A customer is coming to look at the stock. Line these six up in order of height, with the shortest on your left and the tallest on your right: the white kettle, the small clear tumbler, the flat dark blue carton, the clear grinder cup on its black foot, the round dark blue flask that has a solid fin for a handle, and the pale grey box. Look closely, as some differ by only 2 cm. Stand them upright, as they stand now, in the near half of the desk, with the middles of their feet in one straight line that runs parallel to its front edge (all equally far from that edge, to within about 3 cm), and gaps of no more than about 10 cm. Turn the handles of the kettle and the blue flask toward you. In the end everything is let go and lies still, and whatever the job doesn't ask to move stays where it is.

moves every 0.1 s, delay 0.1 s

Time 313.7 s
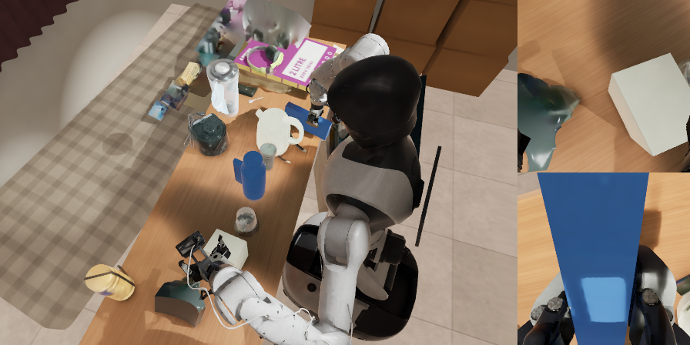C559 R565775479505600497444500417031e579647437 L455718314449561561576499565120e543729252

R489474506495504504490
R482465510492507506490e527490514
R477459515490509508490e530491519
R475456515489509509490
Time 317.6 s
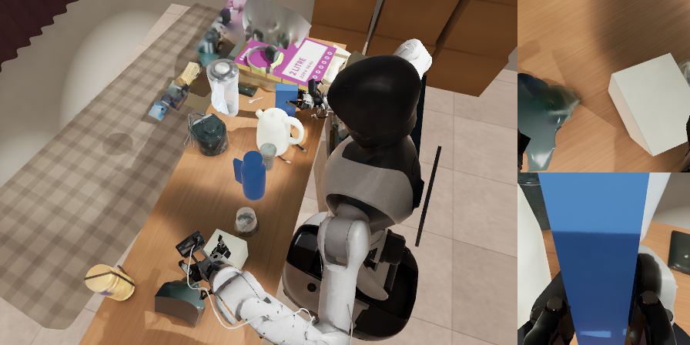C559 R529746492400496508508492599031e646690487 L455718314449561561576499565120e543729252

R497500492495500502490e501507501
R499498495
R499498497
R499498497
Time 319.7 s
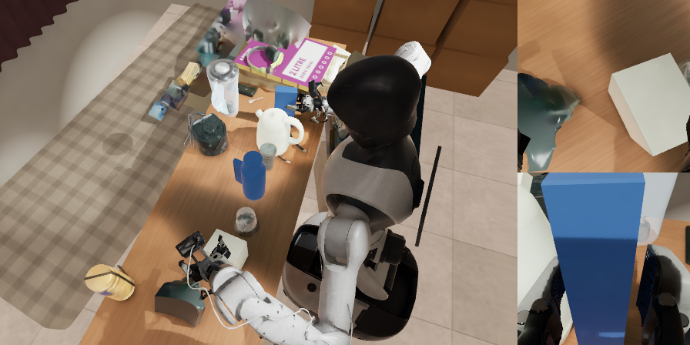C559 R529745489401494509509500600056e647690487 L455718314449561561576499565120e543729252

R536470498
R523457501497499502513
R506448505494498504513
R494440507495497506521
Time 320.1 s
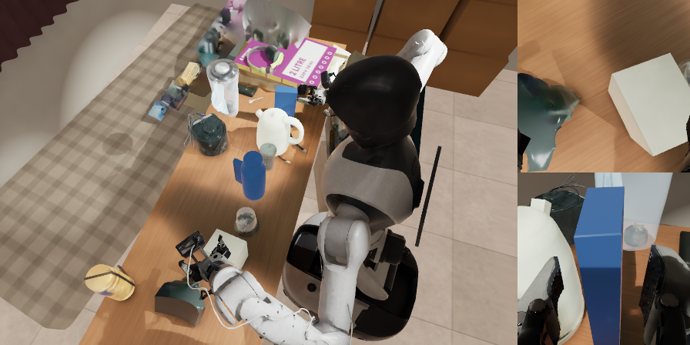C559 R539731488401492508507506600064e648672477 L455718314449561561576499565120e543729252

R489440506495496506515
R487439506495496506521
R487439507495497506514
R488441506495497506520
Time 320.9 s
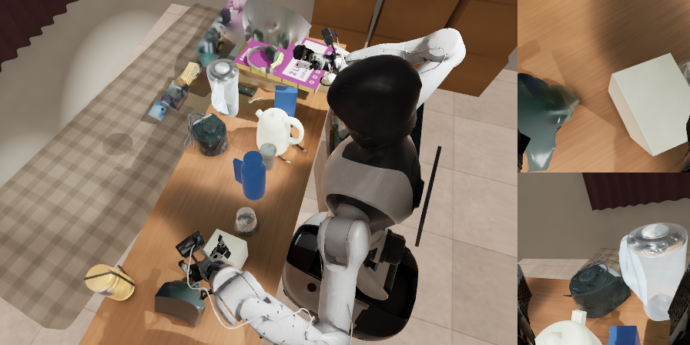C559 R531688493402479502497524597110e653660461 L455718314449561561576499565120e543729252

R499494500
hold
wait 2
R499500499501499499500e499500500
R495501497502498497500e497498500
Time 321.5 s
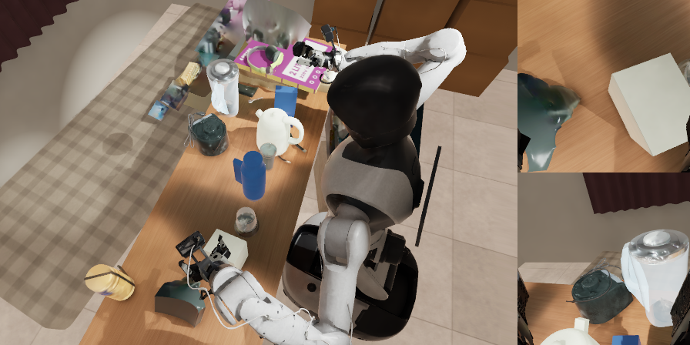C559 R531686493402478501496524597112e653659461 L455718314449561561576499565120e543729252

R489503494504497495500e493495501
R484507490506495492500e488493502
R479510486508493488500e484490502
R476512483509491486500e481489502
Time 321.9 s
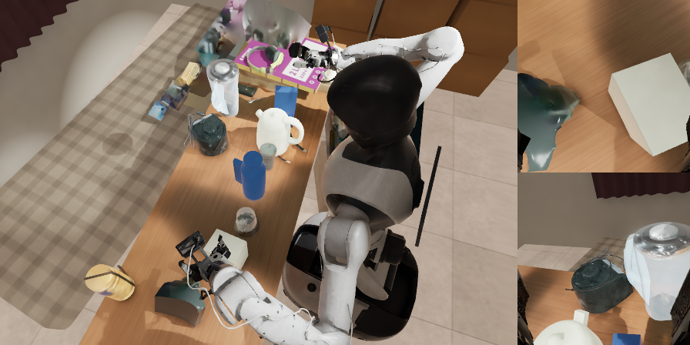C559 R526688490401487495492518598112e650657461 L455718314449561561576499565120e543729252

R473514479510490485500e477488502
R470517475512489483500e473488503
R469519471513487482500e470488503
R469520467514486482500e466489504
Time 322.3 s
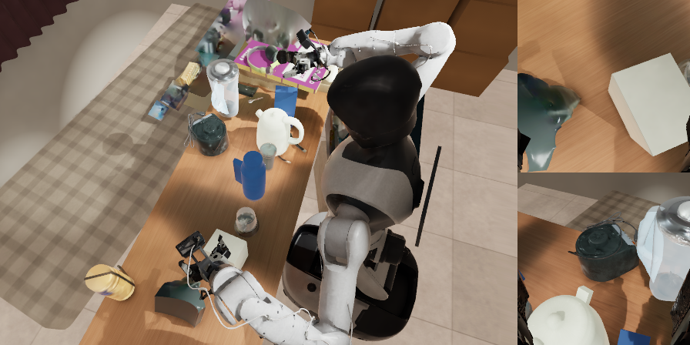C559 R514694481403513480480506598112e640652462 L455718314449561561576499565120e543729252

R469523463514485481500e463490504
R471524458514484481500e461492504
R473524455514483481500e459494504
R476524452514482482500e457497504
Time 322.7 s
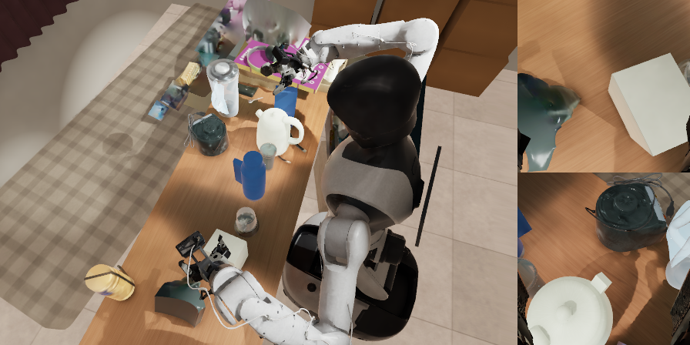C559 R503704466417544466460495591112e626649463 L455718314449561561576499565120e543729252

R478522449514482483500e456500504
R482521447513481484500e455503503
R485518445512481486500e455506503
R488516446511481488500e456509503
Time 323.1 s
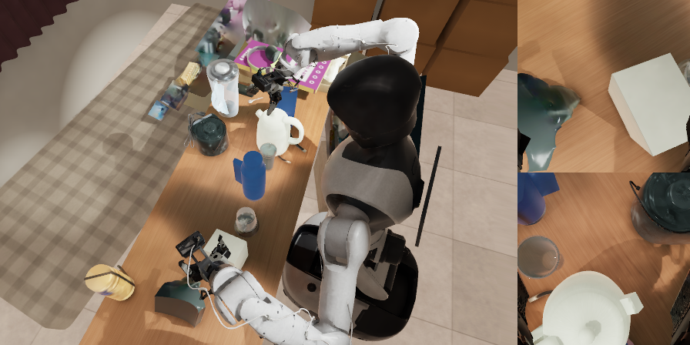C559 R495713445441570459436490576112e609649465 L455718314449561561576499565120e543729252

R492511446509481489500e457512502
R495508448507482490500e459514502
R497505451506483492500e461516501
R499502455504484494500e464518501
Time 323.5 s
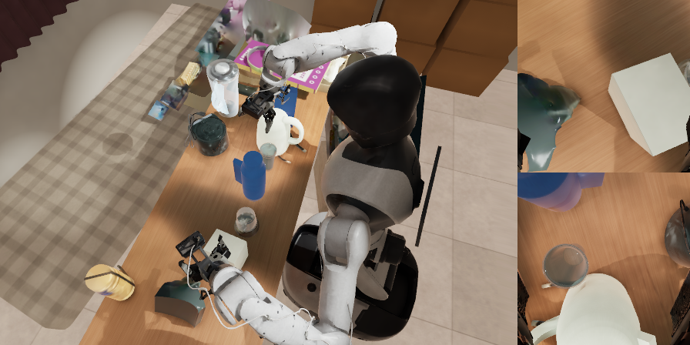C559 R493717425465584458417493556112e592653466 L455718314449561561576499565120e543729252

R500499459503485495500e467519501
R501497465502486496500e470519500
R502495469501488496500e473519499
R502494475500490497500e476518499
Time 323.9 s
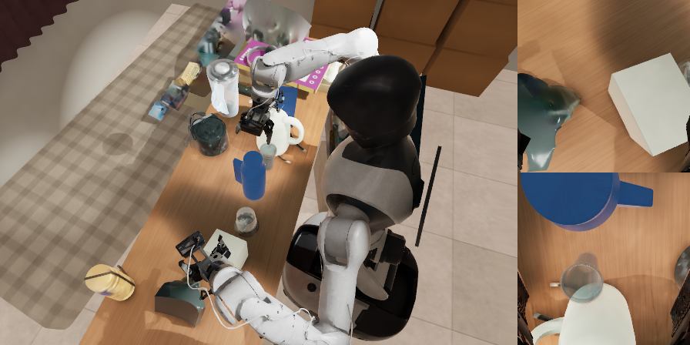C559 R493716410480588457407496537112e580660466 L455718314449561561576499565120e543729252

R501494479499491498500e480517499
R501495484499493498500e484515499
R501496488499495498500e487512499
R500497492499496499500e491509500
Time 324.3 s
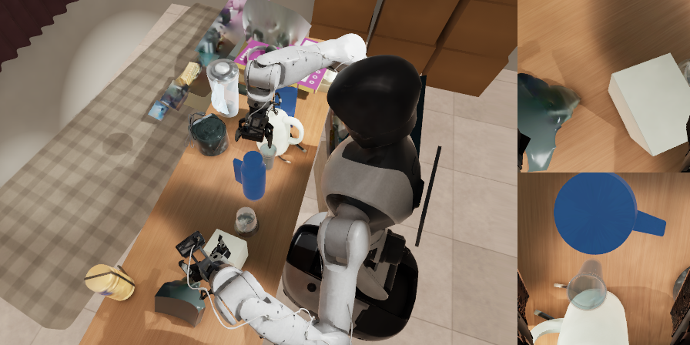C559 R494714403487589456404499526112e572666465 L455718314449561561576499565120e543729252

R500499496e495506500
Re498503501
hold
hold
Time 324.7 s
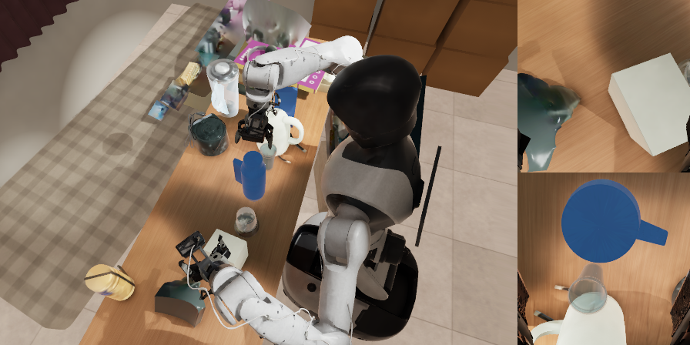C559 R494713401489588454403500523112e570668465 L455718314449561561576499565120e543729252

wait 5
R497517492500497500500e493506498
R496547476500490500500e482516494
R501557470500487499500e479519492
R505534483500493498500e488511495
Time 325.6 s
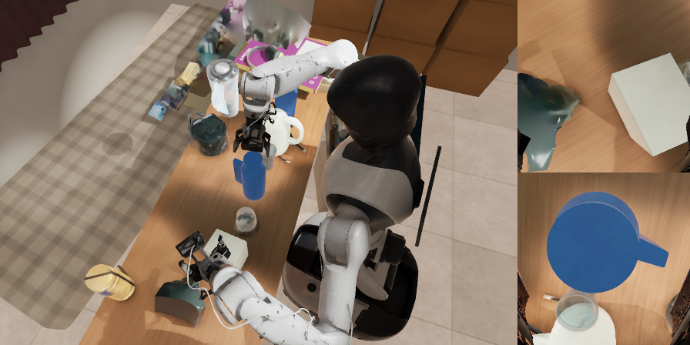C559 R493724396492588454401499515112e567671464 L455718314449561561576499565120e543729252

R503509496
hold
hold
hold
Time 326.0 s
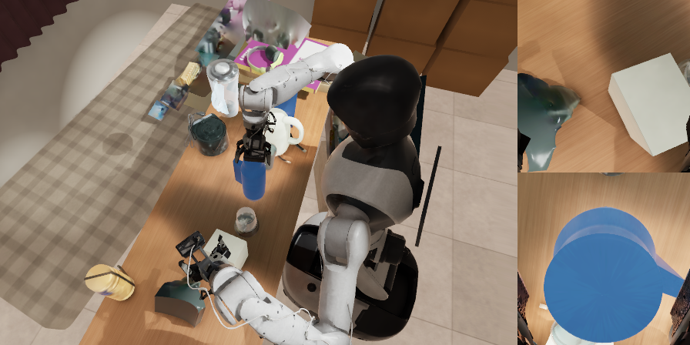C559 R494729393495588454401500512112e564674463 L455718314449561561576499565120e543729252

R500500500500500500460
R500500500500500500460
R500500500500500500460
R500500500500500500477
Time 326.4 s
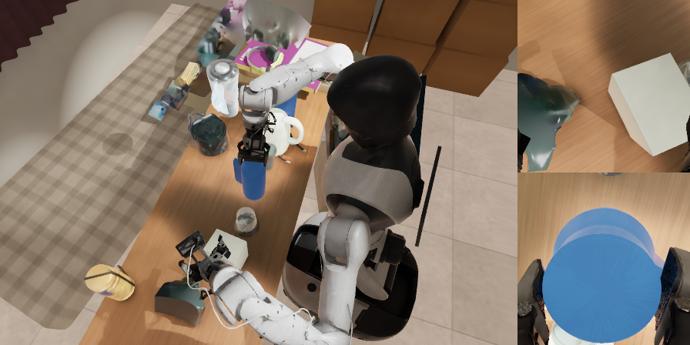C559 R494729393494588453401500512083e564674463 L455718314449561561576499565120e543729252

R500500500500500500477
R500500500500500500477
R498492501500502500490
R496484502500503500490
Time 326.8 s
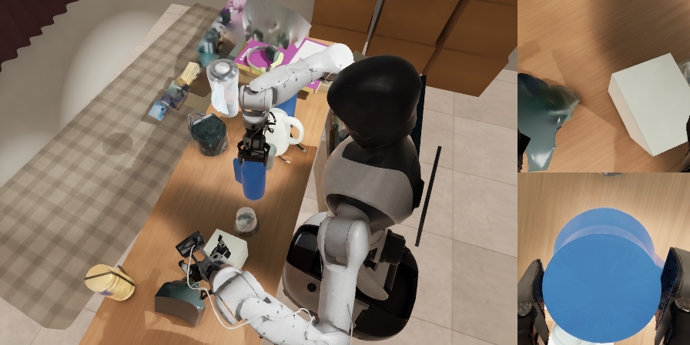C559 R494729393495588454401500512083e564673463 L455718314449561561576499565120e543729252

R486477507500510500490
R479476511500516501490e507481489
R476475515500518501490e508480488
R475474516500519501490
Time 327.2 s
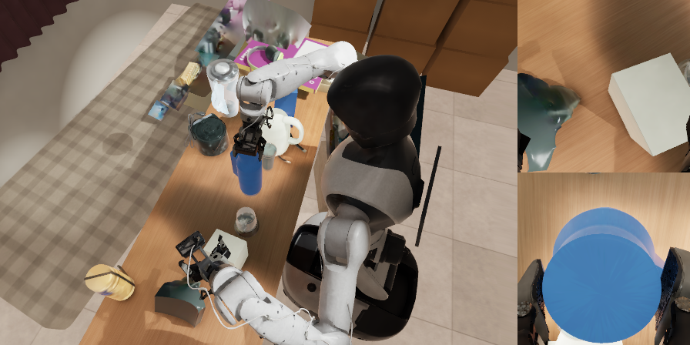C559 R488722397488588455404501528083e566669460 L455718314449561561576499565120e543729252

R474473516500519501490
R474473515500519501490
R474473515500520501490
R475474515500519501490e500488481
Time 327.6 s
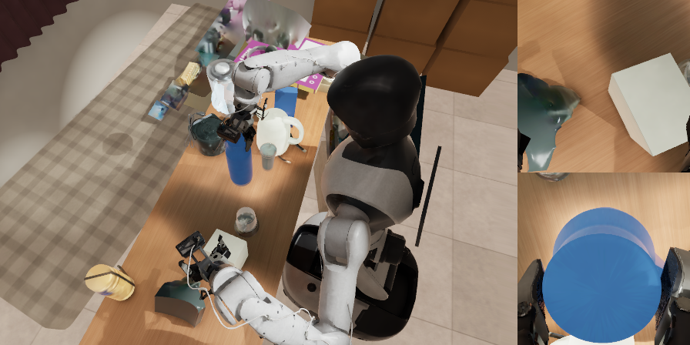C559 R478712404476589461416501554083e566665455 L455718314449561561576499565120e543729252

R475474515500519501490e498490478
R474473517501520502490
R476474515500519502490
R477475513500517501490
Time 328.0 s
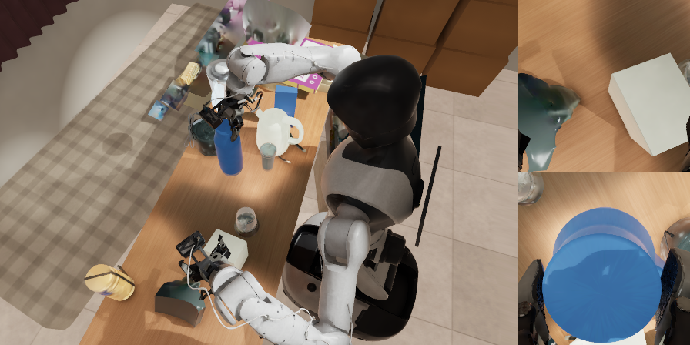C559 R468703411465589470435500576083e564662448 L455718314449561561576499565120e543729252

R482481509500513501490
R487487506499509501490
R494494503499504500490
R497497500
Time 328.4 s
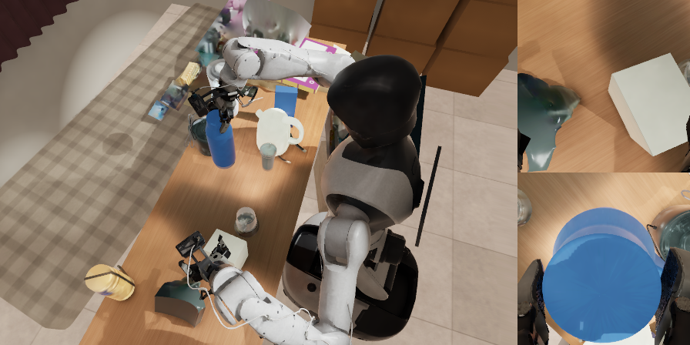C559 R462697415460589476448500586083e561664442 L455718314449561561576499565120e543729252

hold
hold
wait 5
R500499503500502500490e502498501
R501498511500507500490e506494503
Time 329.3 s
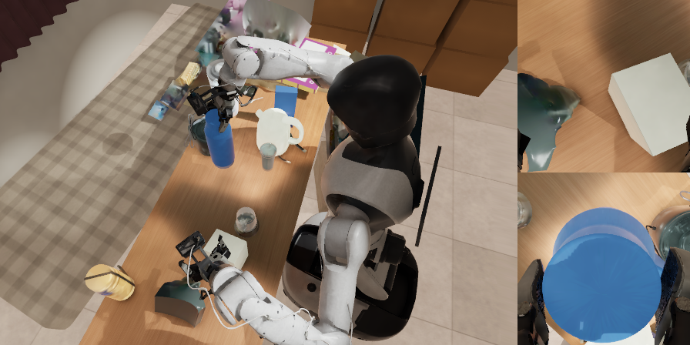C559 R461696415460588476449500586083e560664441 L455718314449561561576499565120e543729252

R501496525501514501490e512488506
R502494541502521501490e518483508
R506493558502527501490e523480509
R511493574502533502490e529477510
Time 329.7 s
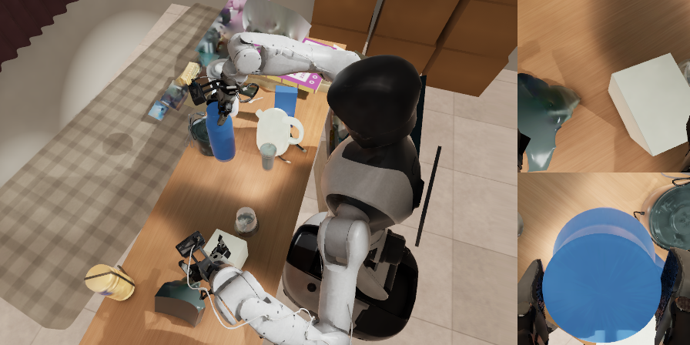C559 R462696426455588486471501596083e565659443 L455718314449561561576499565120e543729252

R519492591503539504490e535475511
R531492604503543504490e539476511
R545493611501545504490e541478510
R559495613500546504490e542480509
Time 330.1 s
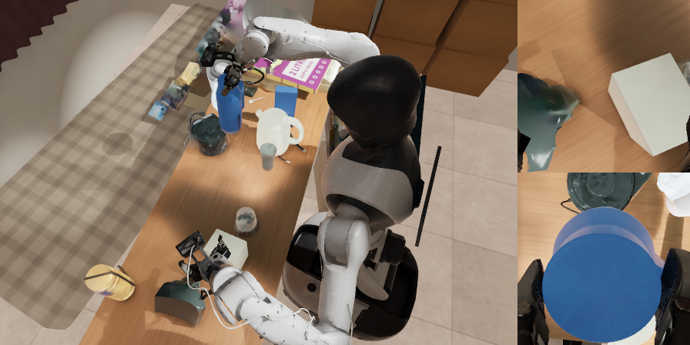C559 R471694463452586515529499596083e579650447 L455718314449561561576499565120e543729252

R572498608500546503490e542483508
R580501596500543502490e540487506
R581505579499538502490e537490505
R574507561498532501490e531493504
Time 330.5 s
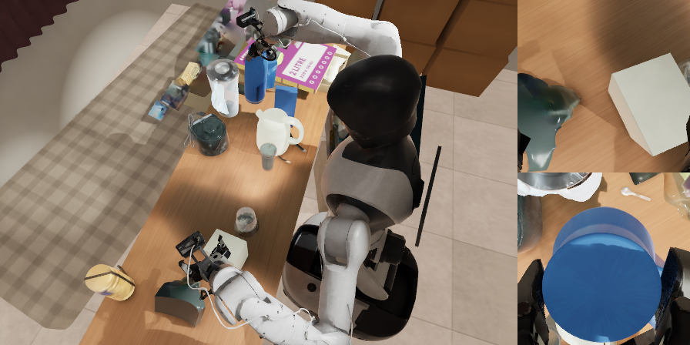C559 R500695504467585541581503559083e594644450 L455718314449561561576499565120e543729252

R559507542498524500490e523496502
R536505523499514500490e514497501
R515501509500505500490e507499500
R504499502
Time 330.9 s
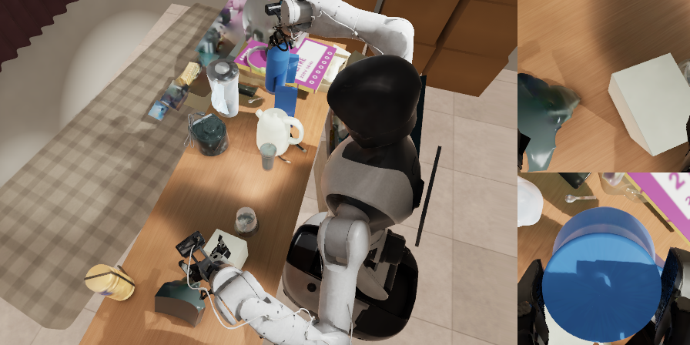C559 R520698518480586546594504533083e602642451 L455718314449561561576499565120e543729252

R502498501
R501499501
R501499502
R501499502
R501499501
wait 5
R500502500e499500499
R500508499499502499490e495500497
R501516497498505499490e490500493
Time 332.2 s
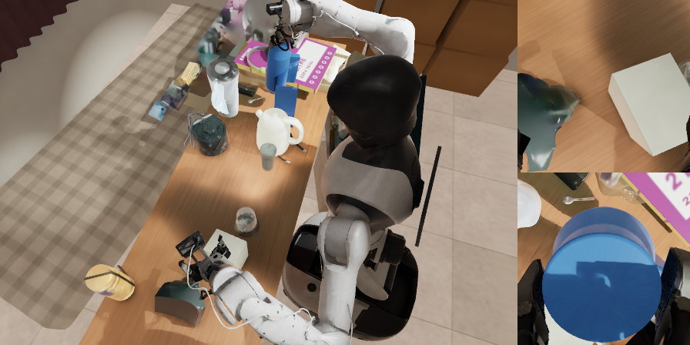C559 R521698519480586547595504532083e602642451 L455718314449561561576499565120e543729252

R501525495497507498490e485500490
R505531496497509496490e480500487
R507533496497511496490e477501485
R510534498498513497490e476502483
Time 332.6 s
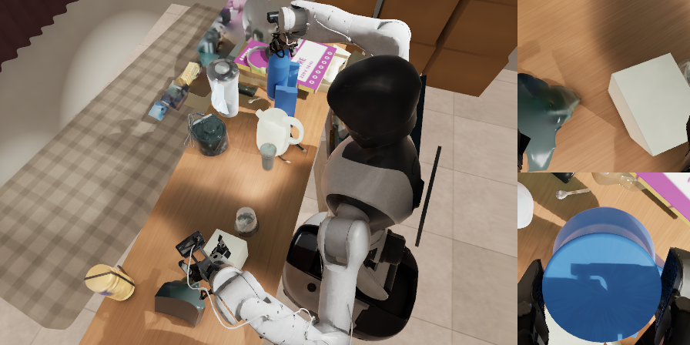C559 R522707517487588545598504521083e596642447 L455718314449561561576499565120e543729252

R513534499498514497490e475504482
R517532500499515496490e474505481
R519528501500516497490e475507481
R519524502501516497490e477507481
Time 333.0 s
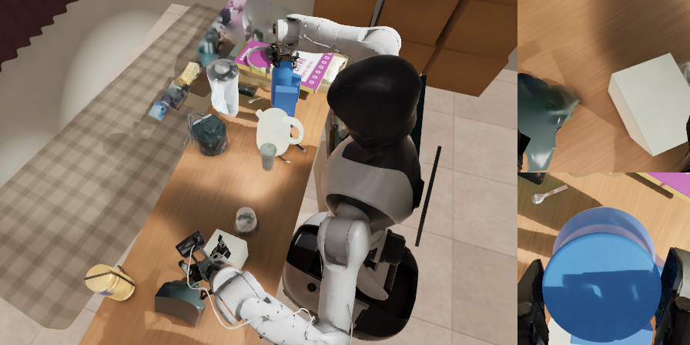C559 R527720516498590544600502500083e587644439 L455718314449561561576499565120e543729252

R519520502502515498490e478508482
R517516502503513498490e481508484
R515512502503511499490e485507487
R511509501502508499490e489506490
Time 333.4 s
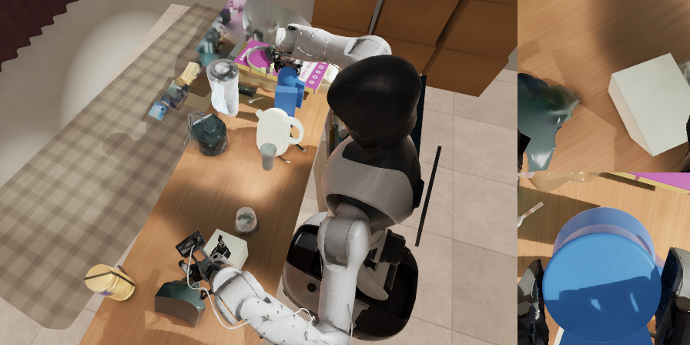C559 R534727517509588546598501480083e579646433 L455718314449561561576499565120e543729252

R507505500501505499490e492504494
R503502500e496502498
R501501500
R501502500
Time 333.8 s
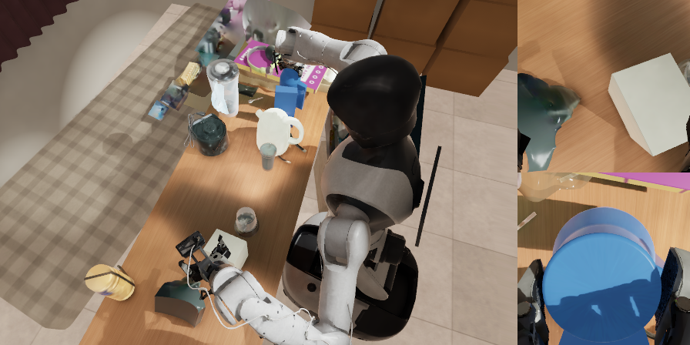C559 R536728517512588546597501474083e577648430 L455718314449561561576499565120e543729252

hold
hold
hold
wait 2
R500500500500500500531
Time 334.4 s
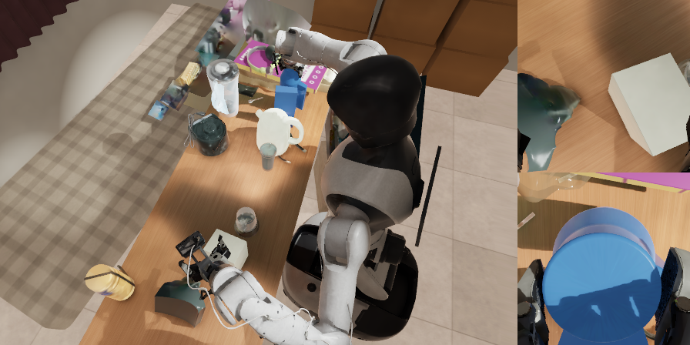C559 R536729517513588546596500474083e576648430 L455718314449561561576499565120e543729252

R500500500500500500531
R500500500500500500524
R500501499499500500506
R500501499
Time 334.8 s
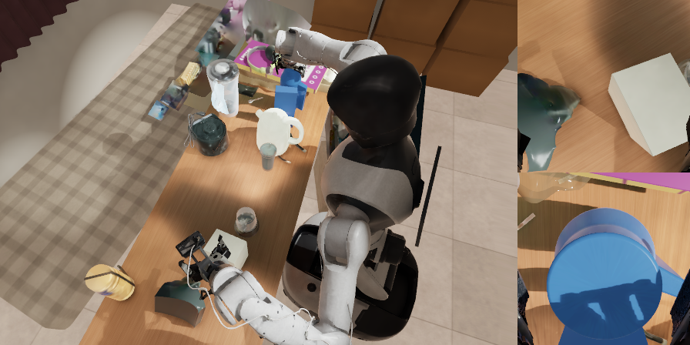C559 R536729517513588547596500473112e576648430 L455718314449561561576499565120e543729252

R500501500
hold
R499492495500498500500
R497485491500495500500
R495469484500490500500
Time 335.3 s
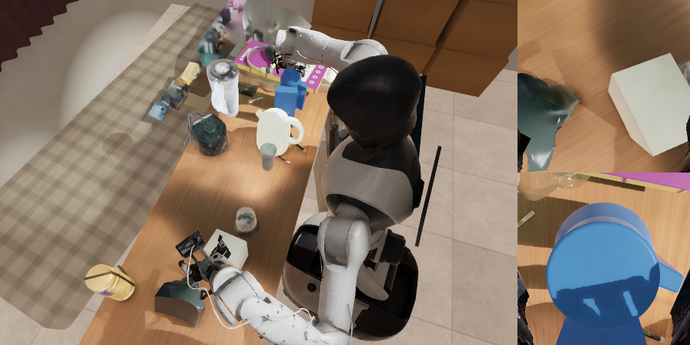C559 R536727516512588546597500475112e578647430 L455718314449561561576499565120e543729252

R494458479500487500500
R503457489502484502500
R513462500504481502500
R525469508504482501500
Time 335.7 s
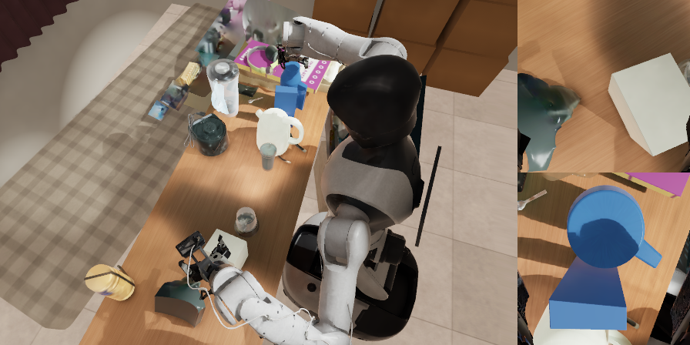C559 R536712512502587550600499497112e589642425 L455718314449561561576499565120e543729252

R528472511504483501500
R530474514503483502506
R530474514503483502506e549494505
R529475514504484503505e547497505
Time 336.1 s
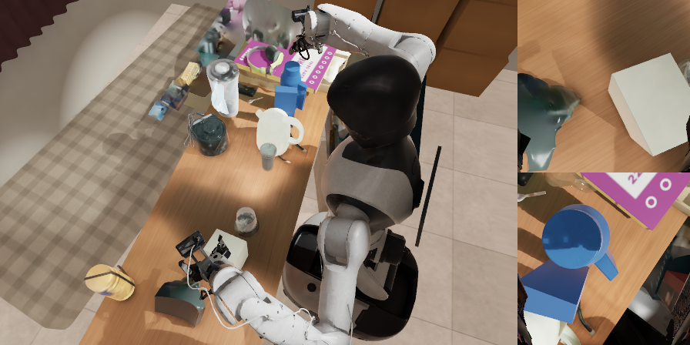C559 R547701517488583554597499524116e606637423 L455718314449561561576499565120e543729252

R526476513503484503500
R521482509502489502500
R515488507501493502500
R507494503501496501500
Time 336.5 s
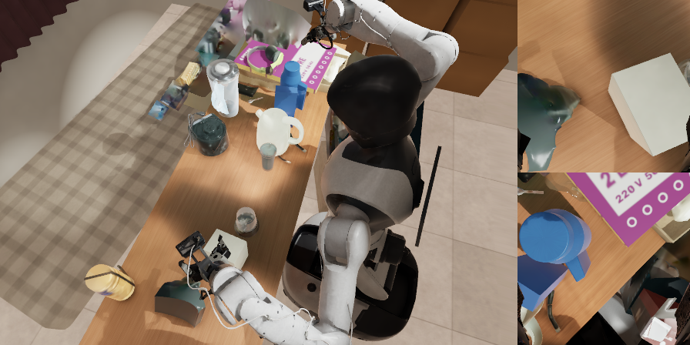C559 R556692521475581554590500543119e620637425 L455718314449561561576499565120e543729252

R503498501
hold
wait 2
L500499503e499498500
L499495511499502501500e495492498
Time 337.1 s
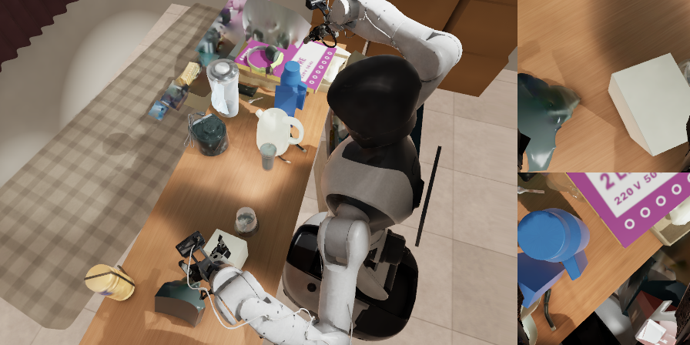C559 R557692521473580553589500545119e622637425 L455718314449561561576499565120e542729252

L497490523498505502500e489483497
L498487536497508502500e483474496
L499486547497510503500e478467497
L501488556496512503500e474461500
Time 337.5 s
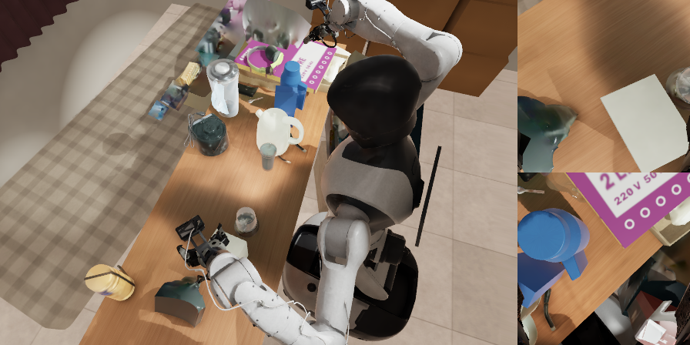C559 R557692521473580553589500545119e622637425 L454713325451560564581503559120e537721252

L506492565495514502500e470455505
L511497573494515501500e467451511
L517504578494515500500e464449518
L524512581494516499500e464450525
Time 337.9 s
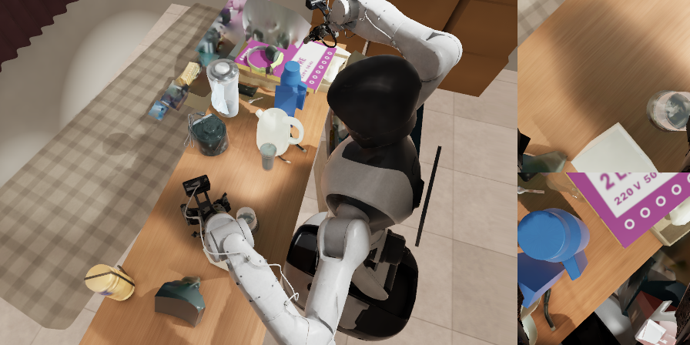C559 R557692521473580553589500545119e622637425 L457709353462562569591509542120e525703255

L531520582494517498500e464451532
L537526578494516498500e466452539
L542532573494515498500e469457545
L547540566493515496500e471463550
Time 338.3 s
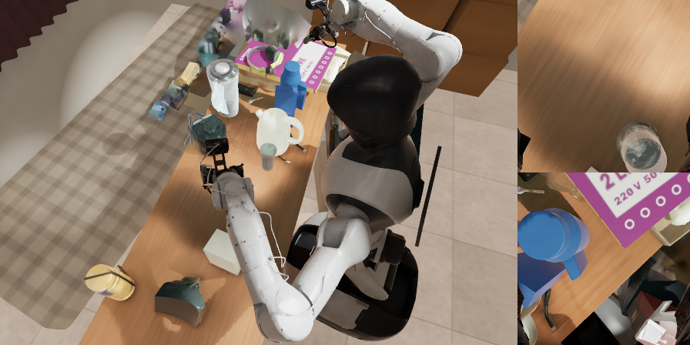C559 R557692521473580553589500545119e622637425 L470716386479567572598509519120e511683268

L550544559493514496500e475469553
L550545550494513496500e479475553
L550545541494512496500e484480552
L546543532495510496500e488485548
